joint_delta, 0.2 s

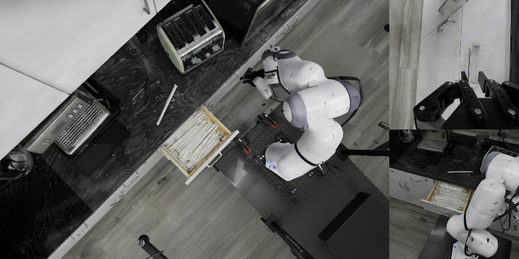R joints -13 21 -18 -142 90 138 -35, 440 -170 -75, 49 37 -79, 83 7 56, 26. Camera 342 318 1239, 7 -6 -100, -70 -72 0

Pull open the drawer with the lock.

R493528508518549490471499
